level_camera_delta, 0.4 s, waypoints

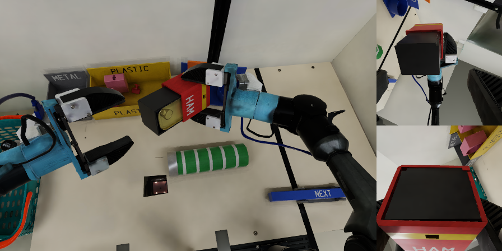R 10 435 279, -92 21 32, 6 91 -41, 76. L -115 375 177, 79 23 56, -1 -92 39, 90. Camera 706, 2 91 42, 100 -2 0

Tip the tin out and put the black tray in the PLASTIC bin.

R495481491500497507460 L502502499498501498501
